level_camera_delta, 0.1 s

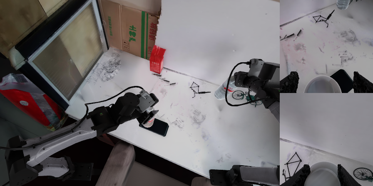R 499 604 433, 8 60 80, 99 1 -11, 34. L 57 608 267, 72 52 45, 53 0 -85, 65. Camera 871, 1 88 48, 100 -1 0

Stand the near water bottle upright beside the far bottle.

R490492479500495500466 L481509489495499507501
